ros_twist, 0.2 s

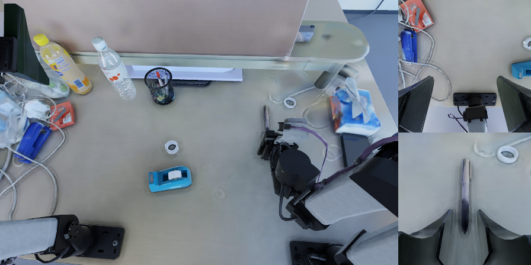R 315 -184 26, 98 -1 -21, -1 -100 1, 34. L 276 355 295, 45 0 -90, 1 -100 1, 87. Camera 54 2 543, 45 5 -89, 7 -100 -3

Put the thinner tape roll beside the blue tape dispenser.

right_twist: {linear: {x: 0.051, y: -0.023, z: 0.124}, angular: {x: 0.01, y: 0.11, z: 0.16}}
right_gripper: {position: 0.068}
left_twist: {linear: {x: 0.000, y: 0.000, z: 0.000}, angular: {x: 0.00, y: 0.00, z: 0.00}}
left_gripper: {position: 0.087}
